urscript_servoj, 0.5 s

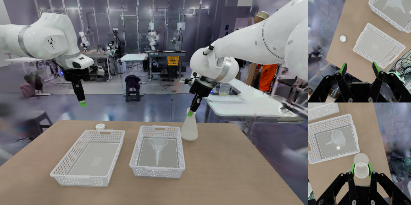R joints 0 12 8 -106 20 124 -76, 630 -260 172, 10 33 -94, 96 -28 0, 49. L joints -11 -8 -6 -115 3 115 42, 531 250 268, 17 1 -99, -84 -52 -15, 88. Camera -93 -94 532, 92 3 -39, 3 -100 -1
servoj([0.0083, 0.2088, 0.1423, -1.8494, 0.3556, 2.1622, -1.3278]) # right
rq_move(112) # right
servoj([-0.1984, -0.1401, -0.1102, -2.0054, 0.0464, 2.0152, 0.7358]) # left
rq_move(0) # left

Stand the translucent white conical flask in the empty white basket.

servoj([0.0059, 0.1648, 0.1356, -1.7451, 0.3307, 2.0143, -1.2775]) # right
rq_move(229) # right
servoj([-0.1718, -0.2056, -0.0669, -2.0600, 0.0323, 2.0078, 0.8134]) # left
